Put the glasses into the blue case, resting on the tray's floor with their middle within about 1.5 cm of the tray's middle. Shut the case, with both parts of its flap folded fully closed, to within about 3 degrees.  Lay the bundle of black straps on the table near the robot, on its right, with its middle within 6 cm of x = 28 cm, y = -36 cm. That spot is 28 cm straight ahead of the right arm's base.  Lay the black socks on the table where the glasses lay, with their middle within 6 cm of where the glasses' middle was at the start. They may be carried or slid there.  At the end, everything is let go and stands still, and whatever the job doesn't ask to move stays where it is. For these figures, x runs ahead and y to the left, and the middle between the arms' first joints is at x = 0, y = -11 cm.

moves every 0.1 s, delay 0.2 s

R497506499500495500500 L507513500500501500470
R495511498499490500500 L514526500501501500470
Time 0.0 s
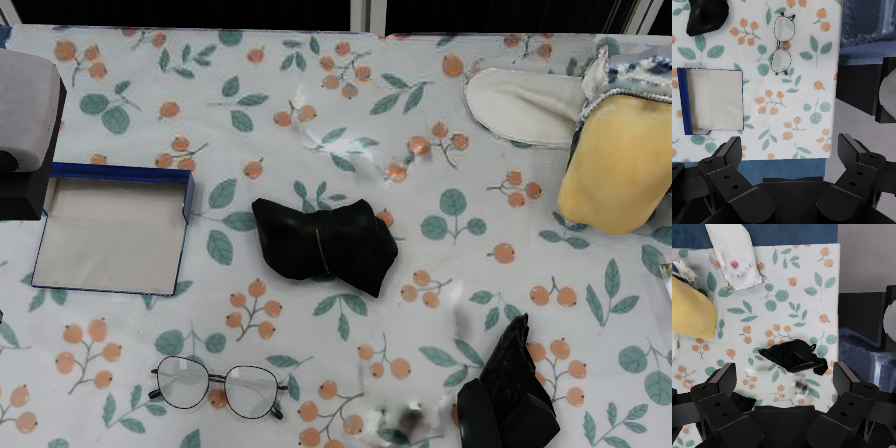C562 R565636312499600499494499400085e559551194 L437638315500600496499496400085e434551200

R494513498499490500500 L516529499501501500470
R492518497499488501500 L521539498500501500485
R491522497499485501500 L525543498499501499500
R490525497499483501500 L528548499
R491522498499486501500 L524540499
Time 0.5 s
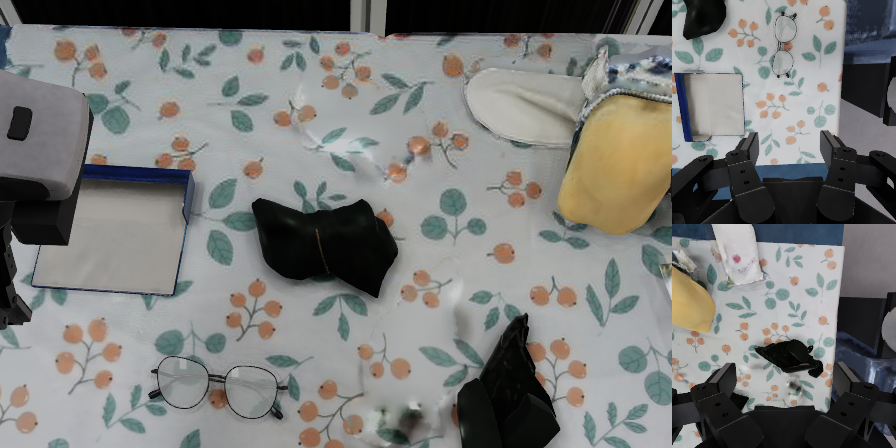C562 R564638312499600499503499400085e559551194 L440645315498600498496498400055e434550201

R491523498499486501500 L525541499499500498500
R492523498499485501500 L526542499
R492526498498483501500 L528546499500500498500
R493523499498486500500 L524539498
R493524499498485500500 L524541497
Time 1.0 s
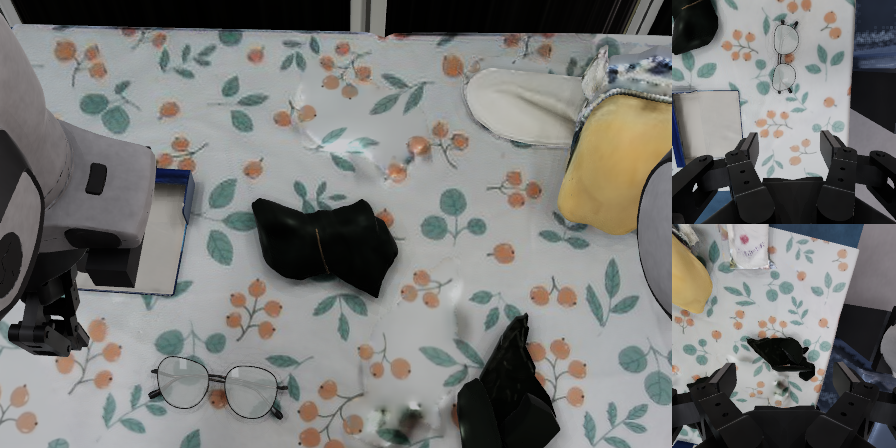C562 R560644310499600499520499402085e561551195 L447659315499600498493498400055e434548208

R493524499498484500500 L525542498500499499500
R492526499498483500500 L528546498500500499500
R494523499498486500500 L524540497
R494524499498486500500 L525542496
R493524499498484500500 L525543497499499498500
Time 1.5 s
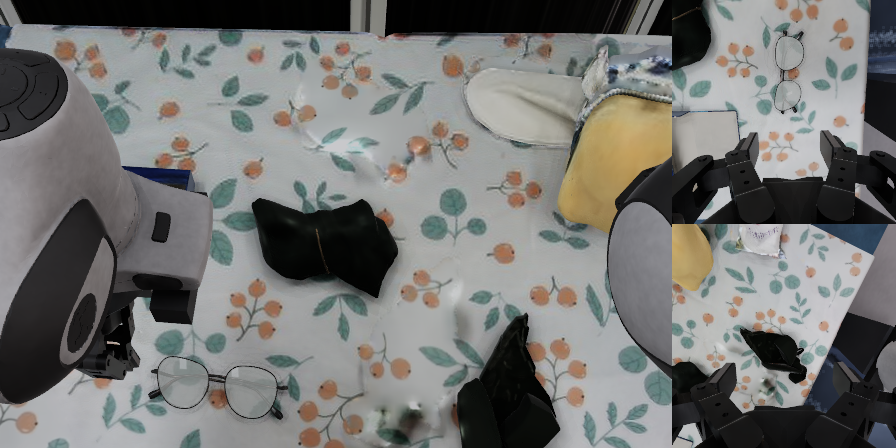C562 R557650309498600497538498407085e563550197 L454672315499600500491500400055e436545218

R492526498498482500500 L527547497499500498500
R494523498498486500500 L523540496
R492526497498483500500 L524542495
R491530497498480500500 L525543496499499499500
R492527498498482500500 L522536497
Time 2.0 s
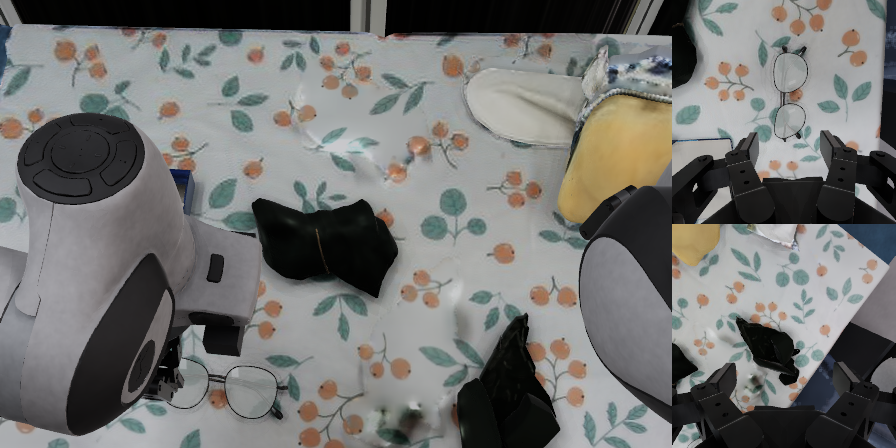C562 R555656309499600496553497415085e565549200 L461685314499600501488501401055e439543233

R490531497498480500500 L516526497
R489534496497477501500 L510516498
R488537495497474501500 L506508501
R487540495497473500500 L505503502
R486541495497472500500 L504502502
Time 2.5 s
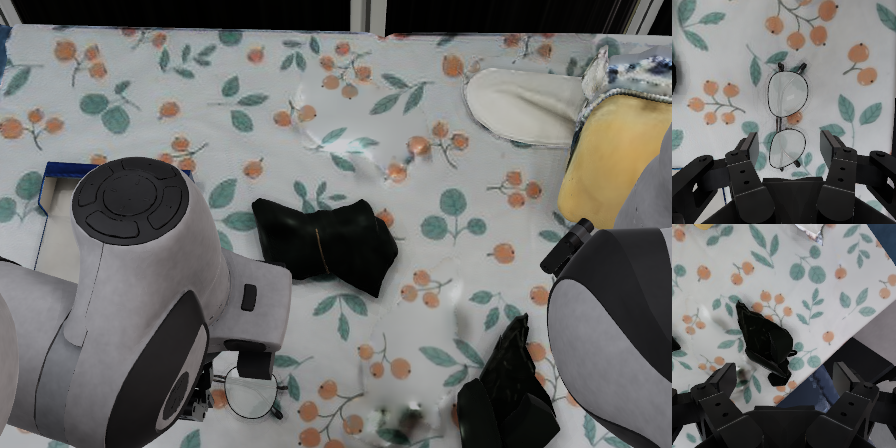C562 R551664307499600495572498431085e567547205 L466695313500600500488500401055e442544245

R486541494497472500500 L504503501
R486541494497471500500 L503503500
R488540494497473500500 L503504499
R491531496497480500500 L502503500
R493528496498482500500 L501503500
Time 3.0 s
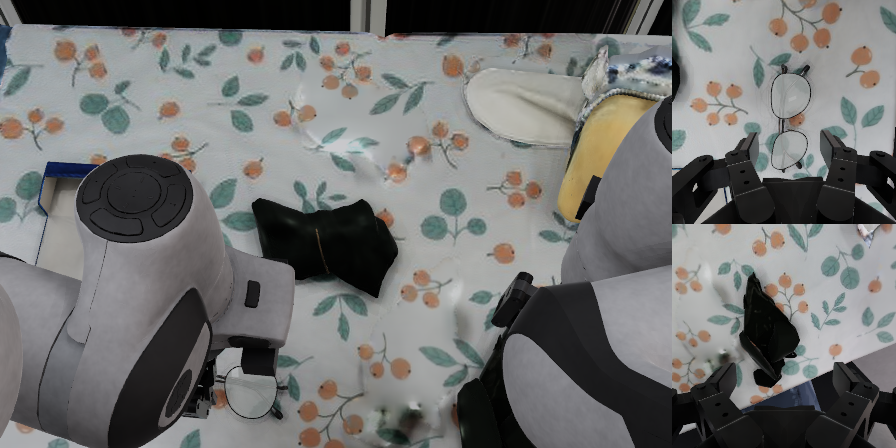C562 R546676306500600493591498460085e567545215 L467695313500600500489500401055e442544246

R494525497498483500500
R494523497498484500500
R495522497498486499500
R497518497499490499500
R497517498499491499500
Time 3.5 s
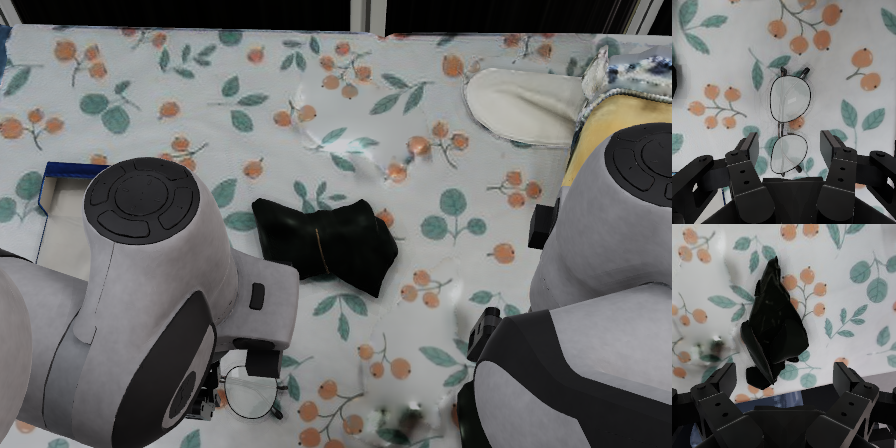C562 R543683305500600492598498480085e566543224 L467696313500600500489500401055e442544247

R498516497499491500500
R497516497499491500500
R497517496499491500500
R497517496498492500500
R498514497498494499500
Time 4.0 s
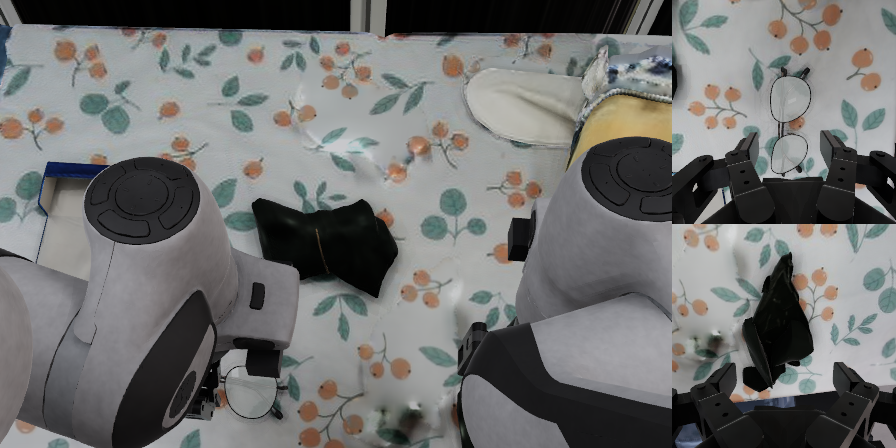C562 R541687304501600492599498490085e564543228 L467696313500600500489500401055e442544247

R499512498499496499500
R500509499499497499500
R500508499499497500500
R500508499
R500508499
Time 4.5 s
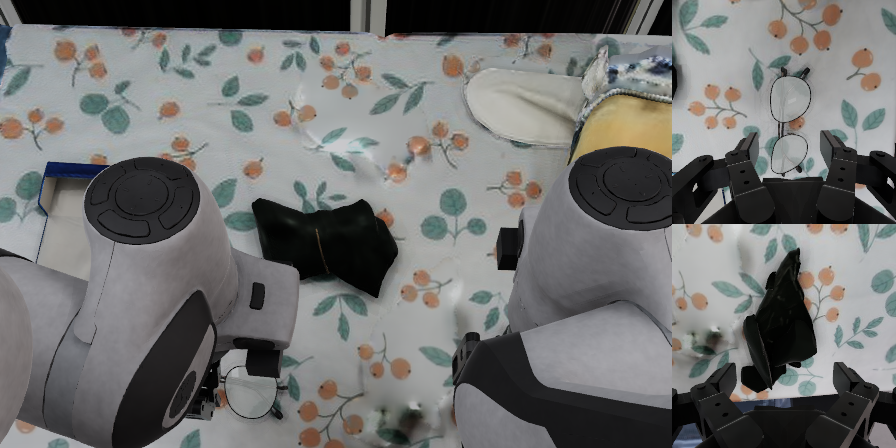C562 R540689304502600491600498494085e564543231 L467696313500600500489500401055e442544247

R500507499
R500506499
R501503500
hold
R500499502
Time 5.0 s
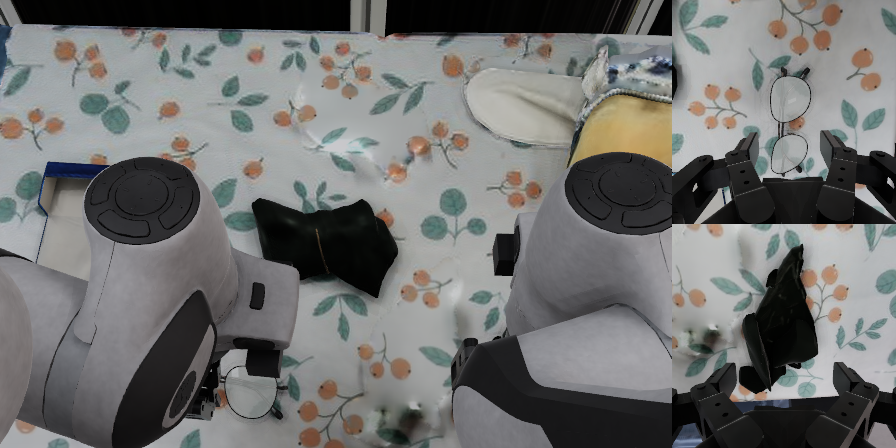C562 R540691303502599490600498496085e563543233 L467696313500600500489500401055e442544247

R500498502
R500498502
R500498501
R500498501
hold
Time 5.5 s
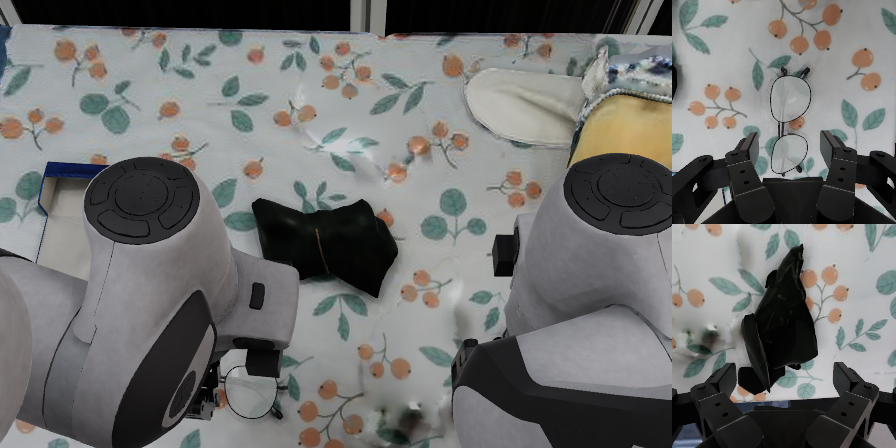C562 R541691303502599490600498496085e563543234 L467696313500600500489500401055e442544247

hold
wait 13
R499512501501499500500 L499510500
R498524502 L498518500
R498526502 L499519501
R498532500 L501524501
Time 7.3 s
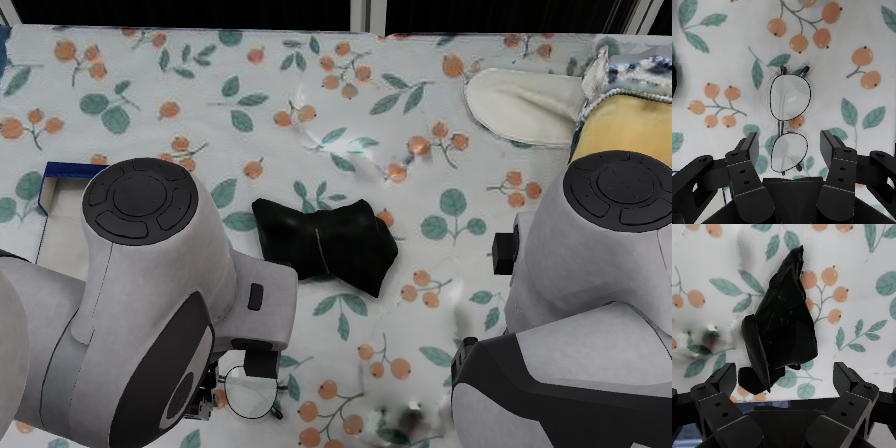C562 R540691304502600490600498497085e562543235 L467696313499600500489500401055e442544247

R498535499 L503526502
R497529499 L504523502
R497527499 L504523503498498498500
R497525500 L504522503498498498500
R496523502 L504521505
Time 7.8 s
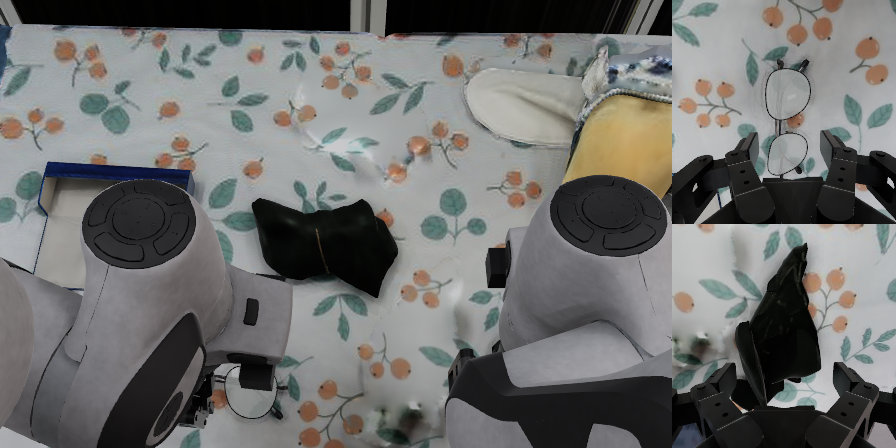C562 R541698304503600491600497498085e559544243 L465700313499600501488501401055e443545252

R496519502 L505518505
R496518502 L505517505
R496517503 L506517506
R496518503 L506517507
R496519503 L506517507
